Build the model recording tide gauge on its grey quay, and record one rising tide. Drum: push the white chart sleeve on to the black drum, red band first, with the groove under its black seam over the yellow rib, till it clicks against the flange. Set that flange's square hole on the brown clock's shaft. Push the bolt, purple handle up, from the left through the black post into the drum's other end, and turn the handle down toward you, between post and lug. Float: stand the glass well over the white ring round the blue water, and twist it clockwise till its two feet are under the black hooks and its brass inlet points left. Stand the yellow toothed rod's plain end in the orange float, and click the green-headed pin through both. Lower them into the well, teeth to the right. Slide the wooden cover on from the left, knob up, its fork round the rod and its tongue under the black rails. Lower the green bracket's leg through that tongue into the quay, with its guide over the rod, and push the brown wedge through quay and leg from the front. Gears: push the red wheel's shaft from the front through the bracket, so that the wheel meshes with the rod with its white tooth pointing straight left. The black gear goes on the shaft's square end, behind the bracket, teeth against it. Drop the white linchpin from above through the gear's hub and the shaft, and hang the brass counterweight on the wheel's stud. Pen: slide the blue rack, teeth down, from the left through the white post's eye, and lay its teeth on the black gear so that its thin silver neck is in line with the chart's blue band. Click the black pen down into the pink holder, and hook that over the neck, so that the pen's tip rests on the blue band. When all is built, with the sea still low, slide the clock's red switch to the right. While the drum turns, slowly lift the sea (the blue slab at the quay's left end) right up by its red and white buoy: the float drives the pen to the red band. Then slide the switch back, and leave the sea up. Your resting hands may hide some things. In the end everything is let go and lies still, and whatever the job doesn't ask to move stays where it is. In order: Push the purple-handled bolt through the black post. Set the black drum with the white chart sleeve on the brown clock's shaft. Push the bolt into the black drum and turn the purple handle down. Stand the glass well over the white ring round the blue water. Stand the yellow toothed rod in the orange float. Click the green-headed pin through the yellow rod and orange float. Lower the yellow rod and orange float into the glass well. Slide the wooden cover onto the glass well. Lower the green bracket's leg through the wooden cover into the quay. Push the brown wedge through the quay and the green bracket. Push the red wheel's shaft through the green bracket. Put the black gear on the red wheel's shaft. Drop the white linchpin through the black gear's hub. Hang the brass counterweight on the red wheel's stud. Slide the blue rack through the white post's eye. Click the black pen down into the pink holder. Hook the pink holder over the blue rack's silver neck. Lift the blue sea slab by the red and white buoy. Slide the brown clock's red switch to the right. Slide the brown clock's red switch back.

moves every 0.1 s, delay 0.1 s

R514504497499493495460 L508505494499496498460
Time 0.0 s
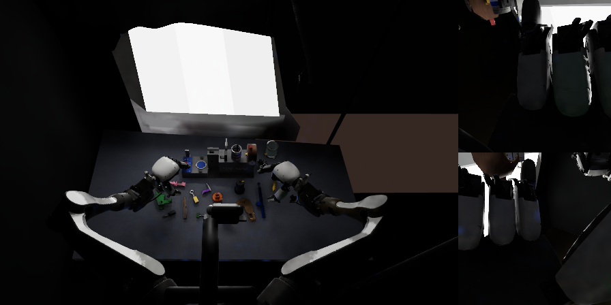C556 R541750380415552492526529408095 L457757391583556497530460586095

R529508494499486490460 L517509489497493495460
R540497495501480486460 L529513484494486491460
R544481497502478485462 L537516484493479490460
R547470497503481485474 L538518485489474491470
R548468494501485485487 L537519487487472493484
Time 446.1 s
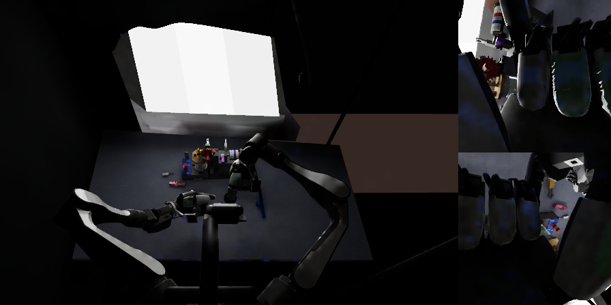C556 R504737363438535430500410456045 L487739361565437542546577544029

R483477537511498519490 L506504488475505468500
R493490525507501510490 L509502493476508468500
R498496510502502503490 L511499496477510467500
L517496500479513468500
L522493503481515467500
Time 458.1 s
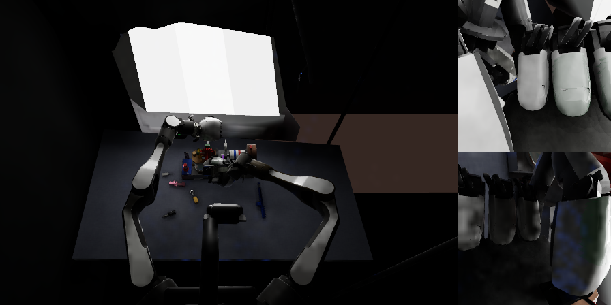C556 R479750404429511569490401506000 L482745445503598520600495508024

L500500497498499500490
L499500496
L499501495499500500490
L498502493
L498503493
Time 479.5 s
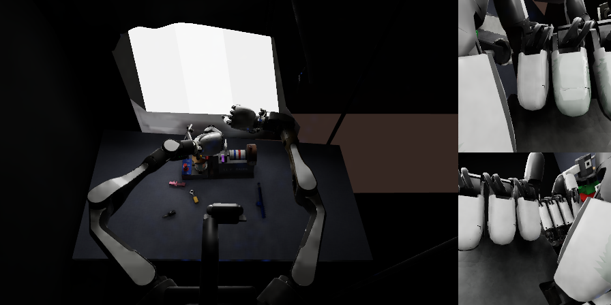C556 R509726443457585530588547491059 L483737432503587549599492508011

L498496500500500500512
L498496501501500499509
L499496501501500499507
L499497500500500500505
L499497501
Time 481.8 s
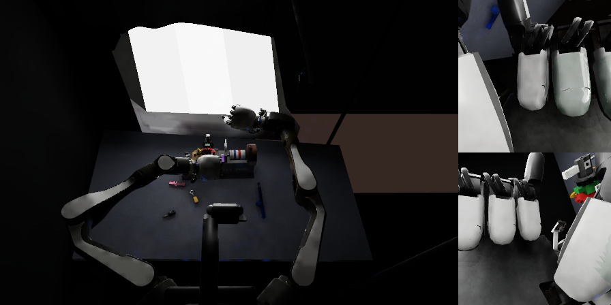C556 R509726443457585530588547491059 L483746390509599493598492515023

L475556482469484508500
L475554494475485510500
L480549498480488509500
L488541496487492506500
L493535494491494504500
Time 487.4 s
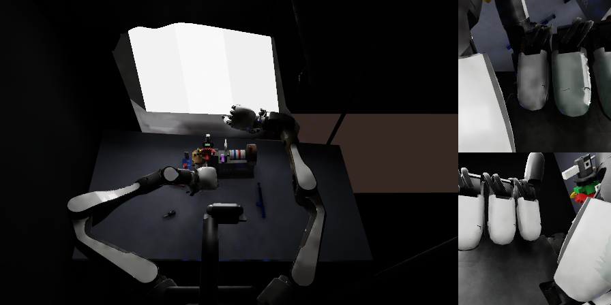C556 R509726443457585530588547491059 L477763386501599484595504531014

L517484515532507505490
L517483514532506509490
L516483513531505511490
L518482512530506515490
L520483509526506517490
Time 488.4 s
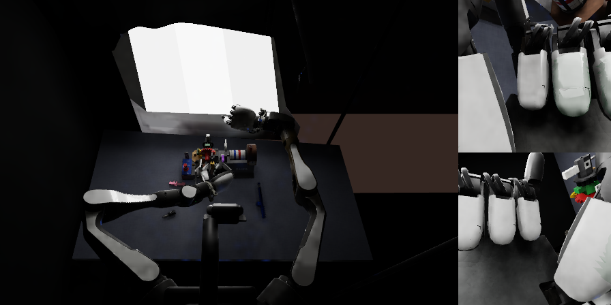C556 R509726443457585530588547491059 L488750403478572566597514518014

L501505504
L502502500
L502501500
L502502499
L501502499
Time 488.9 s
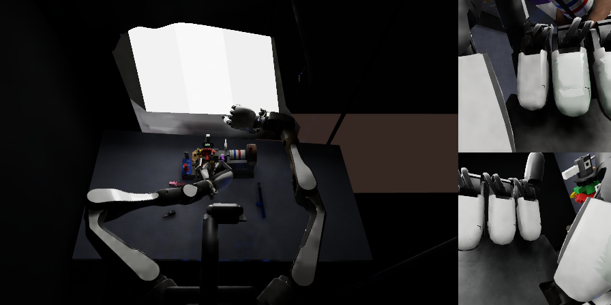C556 R509726443457585530588547491059 L488752405477572566597515518014

hold
hold
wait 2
L500501501
L500502503
L500503504499500501490
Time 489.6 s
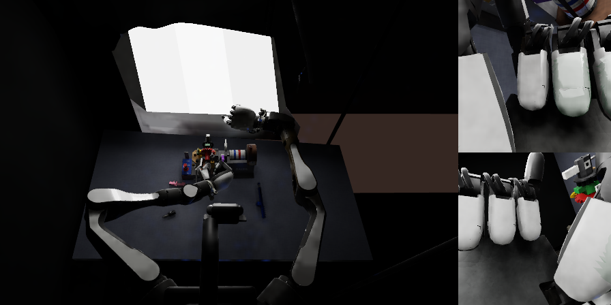C556 R509726443457585530588547491059 L488752405477571566597515518014

L500504504
L500504503
L500503503
L500503503
L500504504
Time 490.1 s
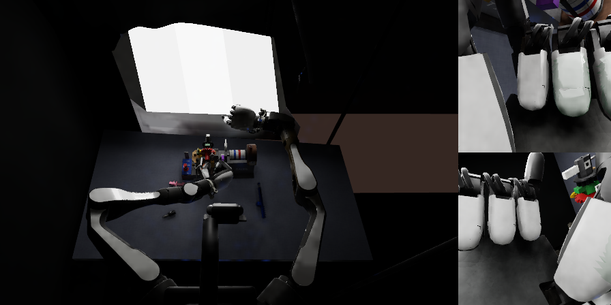C556 R509726443457585530588547491059 L488754407476572565597516518014

L501501504
L501499504
L501499504
L501499505
L500500504
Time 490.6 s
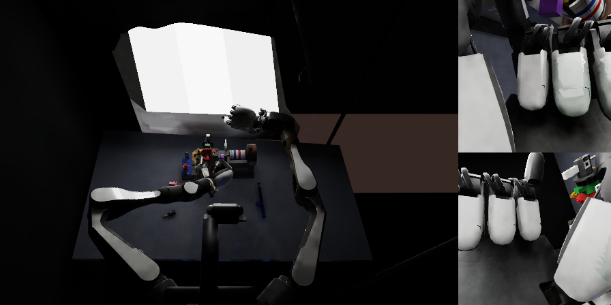C556 R509726443457585530588547491059 L488755408476572565597517518014

L500499503
L500500503504500501490
L499502503506500501490
L499503503508500502490
L499504502508500502490
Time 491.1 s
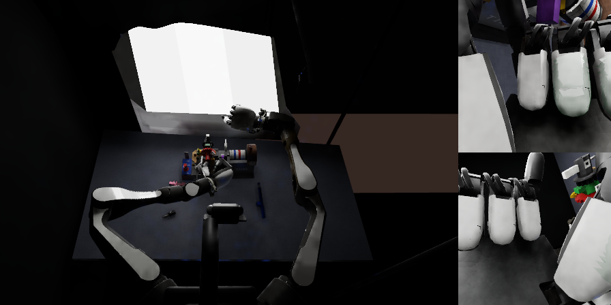C556 R509726443457585530588547491059 L488755410476568569597516518014

L500503502508500501490
L501503502508501501490
L500503503508500501490
L500503503508500501490
L500502501505500501490
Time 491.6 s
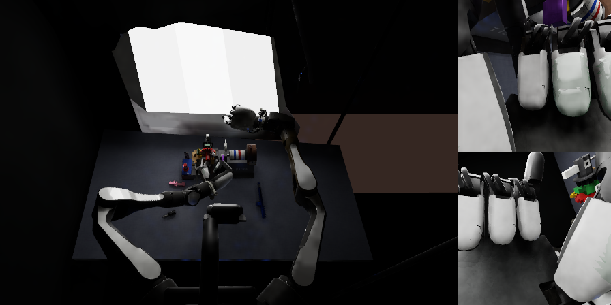C556 R509726443457585530588547491059 L488756412475558578597514520014

hold
hold
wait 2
L500501500
L500502500
L500503500
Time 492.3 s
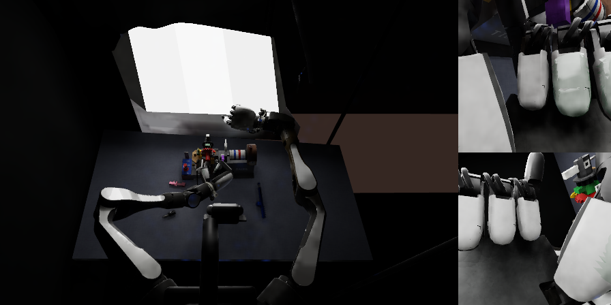C556 R509726443457585530588547491059 L488756412475555580597514521014

L500503500
L500502500
hold
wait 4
L500501500499500500516
L500501500499500500516
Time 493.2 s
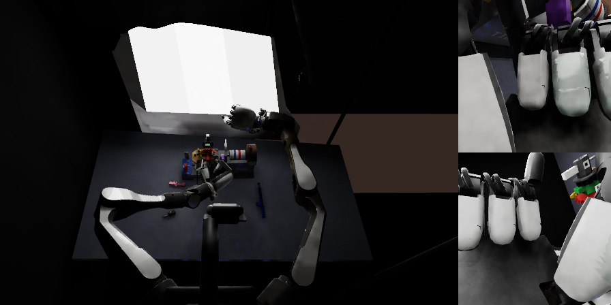C556 R509726443457585530588547491059 L488756412475554580597514521014

L500501500500500500512
L500499501501500500507
L499498501501500500505
L499498501501500500505
hold
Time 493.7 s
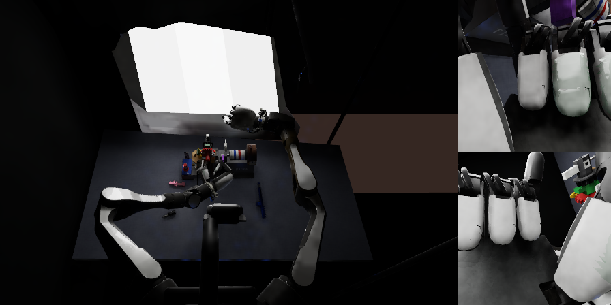C556 R509726443457585530588547491059 L488757412475555580597515520019

hold
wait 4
R498487498504495492500 L502499485
R496473495508491484500 L505498471
R495455488513485478500 L516509457489503498500
R496446482515482474500 L524518451479506496500
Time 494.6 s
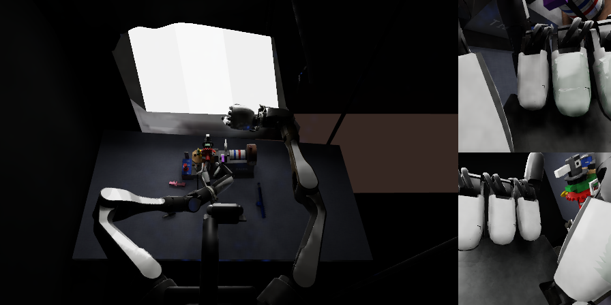C556 R510721442469590532595532501059 L489757406474555579597515521020

R506446481515483470500 L530527442472509496500
R516447484516486470500 L533533437469510496500
R519455487515490474500 L531533434468509495500
R517463489512493479500 L531529432468509494500
R510480493507496489500 L532521430469509491500
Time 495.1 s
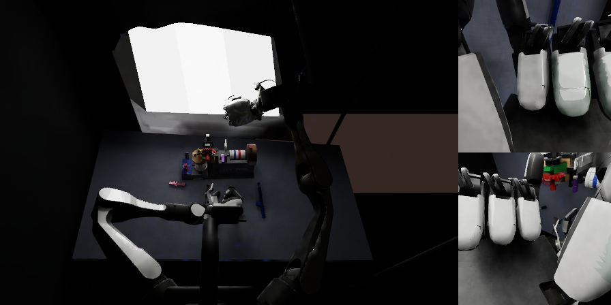C556 R514698434503587550595482526059 L500772377486588545599516501020

R504492497502499496500 L534515428468509489500
R503500500 L534505432471509488500
R502500500 L533499436472507487500
L537488439471504483500
L541479439469501480500
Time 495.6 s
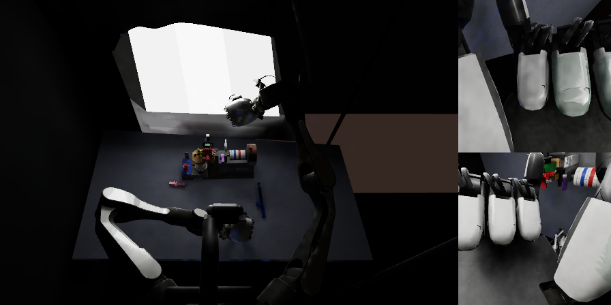C556 R515695433508585553593474527059 L515777346507600496599493487020

L545467446464495476500
L546459456465493475500
L542458480469486476500
L539460497471481478500
L532467516472475481500
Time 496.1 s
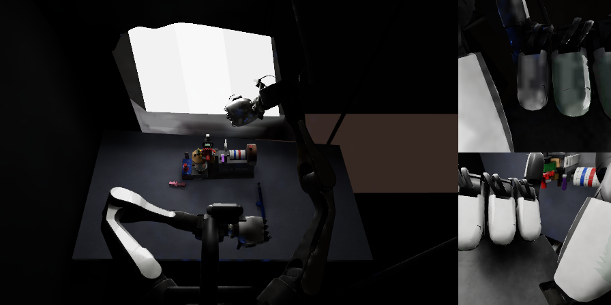C556 R516695433509585553593474527059 L535760327547573450588455517020

L526474530474471484500
L516490542476468490500
L508503547477466495500
L498518547478465502500
L491527546479465506500
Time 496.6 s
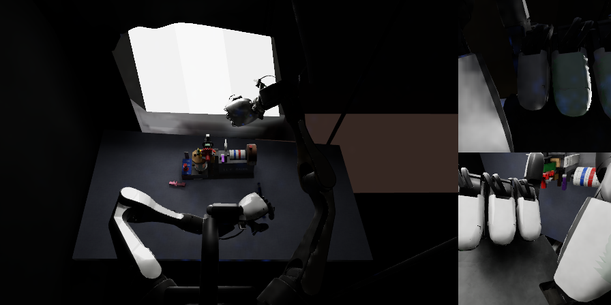C556 R516695433509585553593474527059 L542755346583543464552463577020

L483535540480466509500
L478540537481467513500
L478536532483471514500
L481529530485474513500
L496516527492481508500
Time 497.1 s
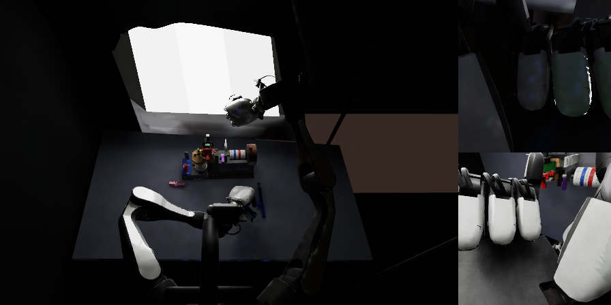C556 R516695433509585553593474527059 L531774365583556497504500600020

L507508524497487504500
L510502512500495501500
L508500503
L504499499
hold
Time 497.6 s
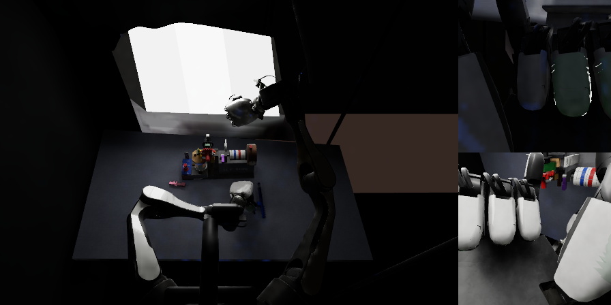C556 R516695433509585553593474527059 L531778373579560507488504599020

hold
hold
L505504500
L509508501
L510508499
L509508498
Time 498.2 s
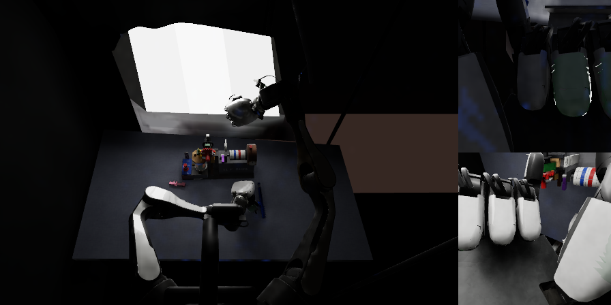C556 R516695433509585553593474527059 L533779374579561508488503599020

L509507498
L507506499
L507505499499500500496
L507506499
L505504500
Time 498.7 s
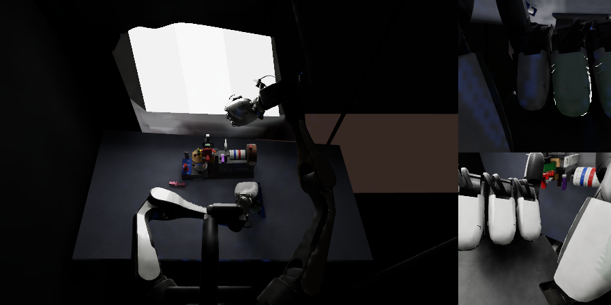C556 R516695433509585553593474527059 L537781374579561508488504599020

L502504499499500500493
L500505498499500500493
L500505499499500500483
L500503499500500500485
L500503498500500500489
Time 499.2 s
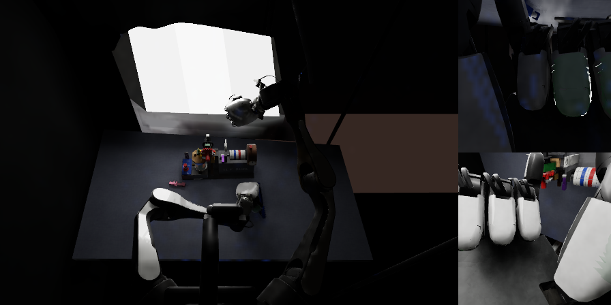C556 R516695433509585553593474527059 L538782374579561507488504599015

L499503498499500500490
L499503498499500500490
L499502498
L499502498
L499502498
L499502499
L499502499
L500502499
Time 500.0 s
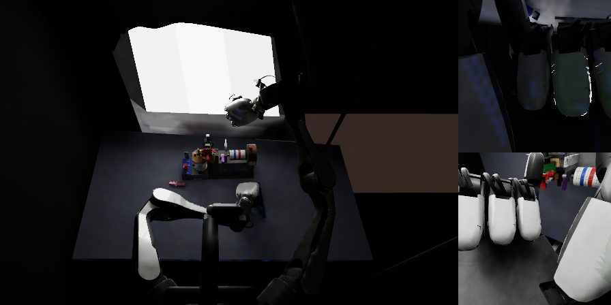C556 R516695433509585553593474527059 L538782374580560508487504599015

L500501499
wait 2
L498486501500501500490
L496470503500502499490
L491450506500508490490
L484435514501513482490
L461428518500515480490
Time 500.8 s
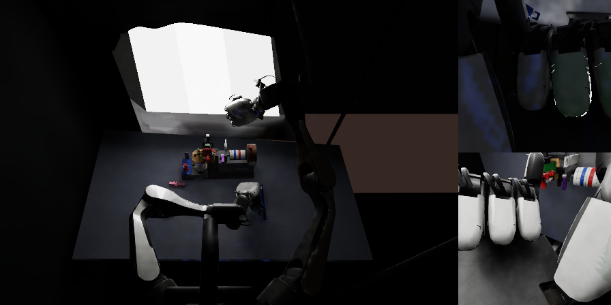C556 R516695433509585553593474527059 L538773369584554495499511599015

L442429518498515480490
L427433517496514482490
L418434515495514483490
L413435517495511484490
L411438520495509485490
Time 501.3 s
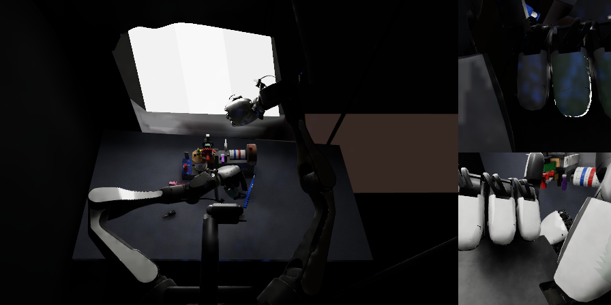C556 R516695433509585553593474527059 L517746371590524465531518593015

L424446523498504487490
L437458524500502492490
L463475517502500496490
L486488508
L498495502
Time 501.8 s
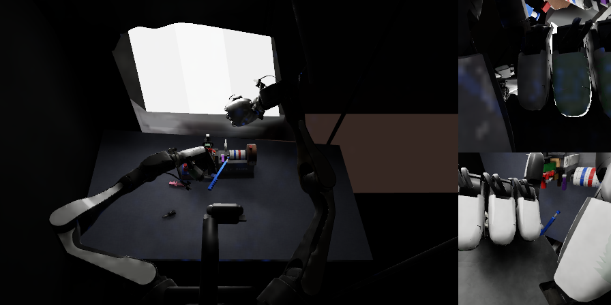C556 R516695433509585553593474527059 L490728378590507457541517589015

L501496501
L501496502
L501496502
L501497502
hold
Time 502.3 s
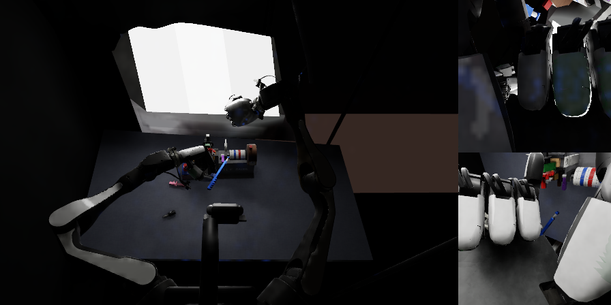C556 R516695433509585553593474527059 L490727378590507457542516589015

hold
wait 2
L500508491502501505490
L499515483505502510490
L497517480513503514490
L493517483519502517490
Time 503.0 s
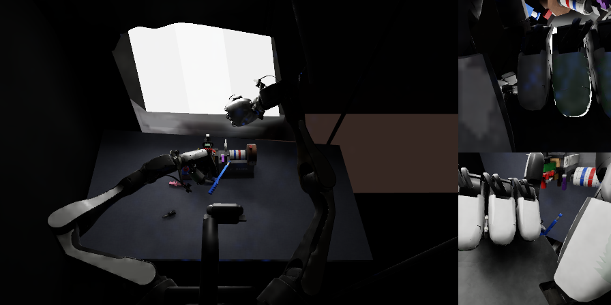C556 R516695433509585553593474527059 L490731374588518455543515589014

L490507498524499515490
L488499510529498513490
L490485523532498509490
L490477528534499507490
L496469530535502504490
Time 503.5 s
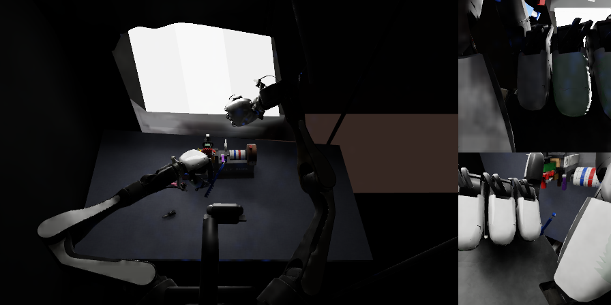C556 R516695433509585553593474527059 L486731378579555473542482589014

L498466530537506504490
L500465529540511507490
L502463528540514508490
L502471525536516511490
L504479521532516513490
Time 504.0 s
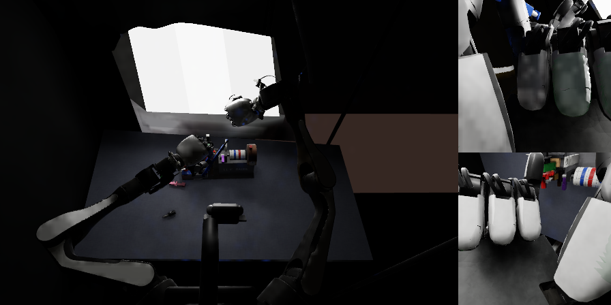C556 R516695433509585553593474527059 L486716390572569499557441558014

L503492521527516516490
L502501522523517519490
L497513528519515525490
L493519534516514528490
L487523543513510531490
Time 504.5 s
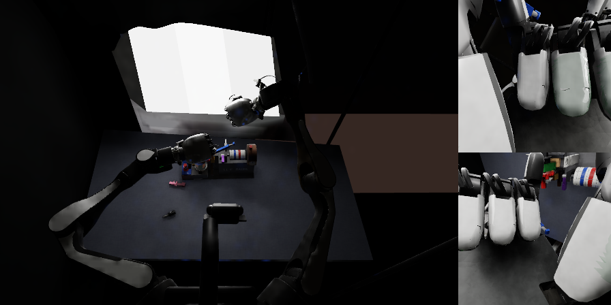C556 R516695433509585553593474527059 L485718400546588512587452514014

L483524550510507533490
L485517550507503531490
L488510546504500527490
L496502537503499520490
L499499530503498516490
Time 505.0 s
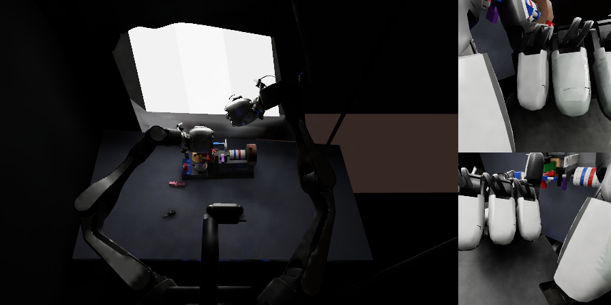C556 R516695433509585553593474527059 L474728421497598521600502506014

L506507517502500509490
L510517507501501503490
L507515501
L502509499
L500502501
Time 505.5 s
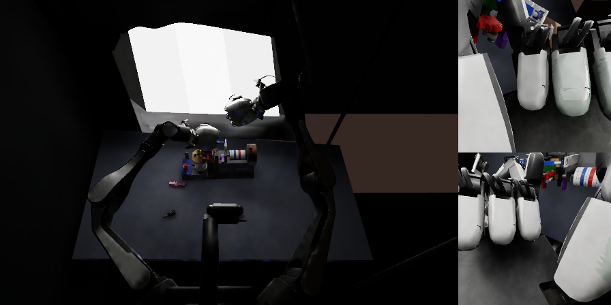C556 R516695433509585553593474527059 L475732426486597522599513506014

L499500502
L498500502
L499501501
L498501501
L497502501501499499490
L498502501
L500502500500500498490
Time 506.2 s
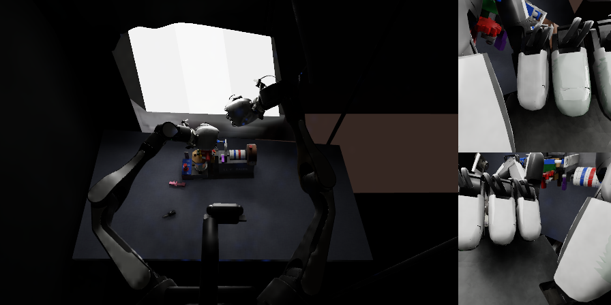C556 R516695433509585553593474527059 L476732427487596523599512507014

L503502499
L505502499
L505501500
L504500500
L504501500500501499490
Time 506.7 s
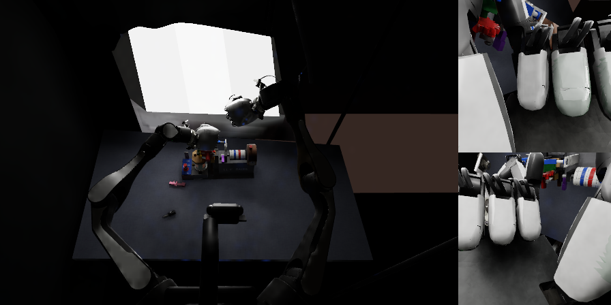C556 R516695433509585553593474527059 L476733427488597523599510507014

L504501500
L505501500
L506501500
L508501500500500498490
L500500500500500500490
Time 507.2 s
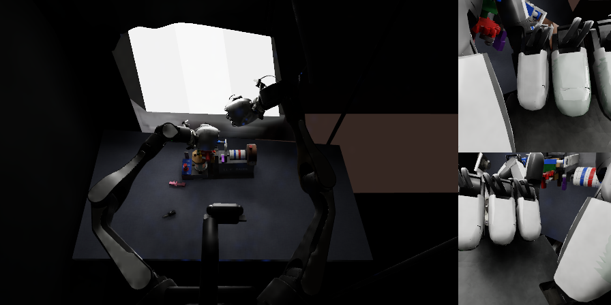C556 R516695433509585553593474527059 L476733427489597523599510507014

L500500500
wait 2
L500498499500500499490
L499495499501500498490
L501498499
L505500498499500499490
L505500499
